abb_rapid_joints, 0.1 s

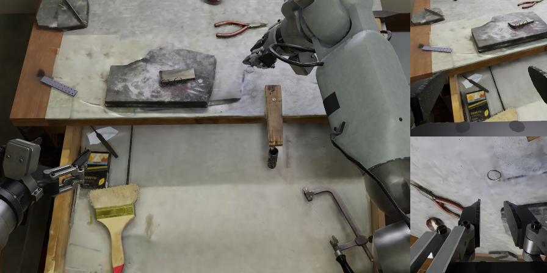R joints 9 86 2 32 153 36 64, 800 -44 46, 41 43 -81, -84 52 -15, 28. L joints 5 -7 44 -121 -88 12 -22, 558 269 111, 84 -23 -50, -26 -96 0, 84. Camera 117 -9 859, 52 5 -85, 2 -100 -5
T_ROB_R: MoveAbsJ [8.9,85.8,1.8,31.8,153.2,35.6,63.5], vmax, fine, tool0;
T_ROB_R: g_MoveTo 28.1;
T_ROB_L: MoveAbsJ [5.4,-7.3,43.6,-120.6,-88.0,12.5,-22.3], vmax, fine, tool0;
T_ROB_L: g_MoveTo 83.8;

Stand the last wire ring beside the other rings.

T_ROB_R: MoveAbsJ [8.1,86.3,7.1,28.7,156.5,38.7,60.7], vmax, fine, tool0;
T_ROB_R: g_MoveTo 29.0;
T_ROB_L: g_MoveTo 84.0;
